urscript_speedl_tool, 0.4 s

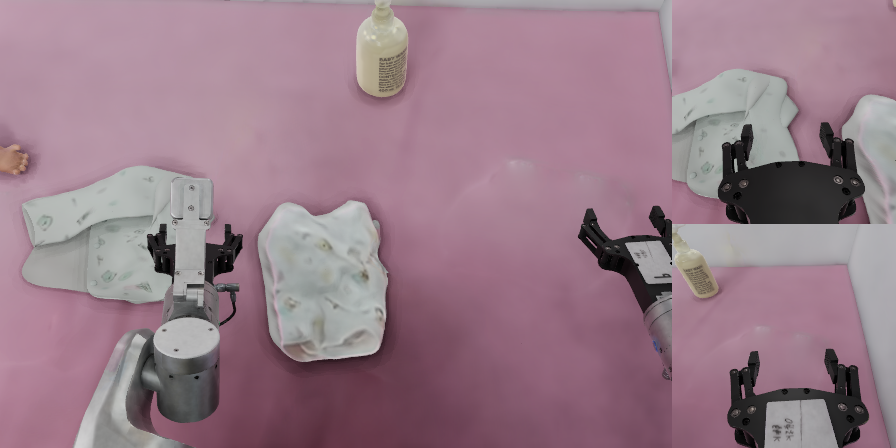R 329 712 427, -5 29 96, 100 1 5, 70. L -171 772 442, -14 50 86, 99 14 8, 70. Camera 850, 0 86 51, 100 0 0

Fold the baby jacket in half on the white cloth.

speedl(in_tool([0.000, 0.000, 0.000, 0.00, 0.00, 0.00]), a=5) # right
rq_move(0) # right
speedl(in_tool([-0.007, 0.007, 0.003, 0.02, 0.01, -0.01]), a=5) # left
rq_move(0) # left
